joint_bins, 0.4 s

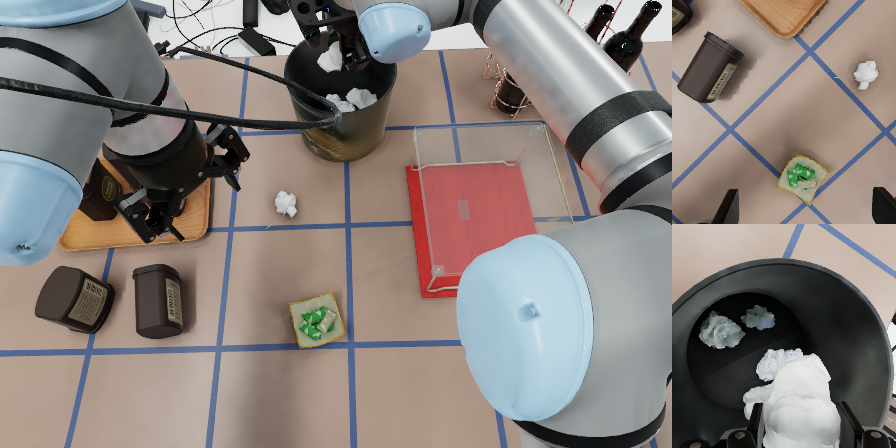R joints 106 -45 50 -114 -88 -100, 799 6 217, 27 13 -95, 86 41 30, 52. L joints -100 -83 -97 -88 91 -56, 424 173 336, 0 0 -100, 72 -70 0, 87. Camera 183 1 804, 42 3 -91, -1 -100 -4

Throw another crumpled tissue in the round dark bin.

128 128 128 128 128 128 254 128 128 128 128 128 128 255
